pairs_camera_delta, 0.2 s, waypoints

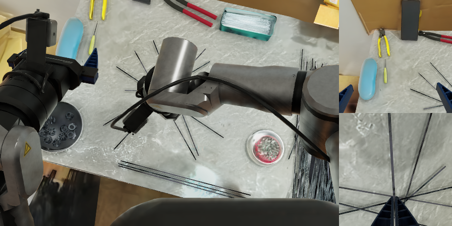R -33 -28 831, -14 14 98, -74 -67 -1, 2. L -205 -131 653, 14 -65 74, 98 18 -3, 101. Camera 860, 1 -26 -96

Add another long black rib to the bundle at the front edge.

R: position x=+1 y=+3 z=+0 rotation rx=-0.2 ry=+0.1 rz=+0.0 grip=-2
